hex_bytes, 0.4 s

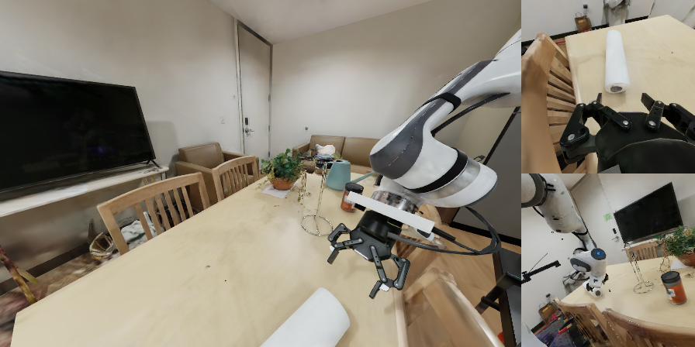R 196 347 219, -61 67 -42, -55 3 84, 88. Camera 438, 0 37 93, 100 1 0

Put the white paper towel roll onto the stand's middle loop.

8CB80195C800800800000
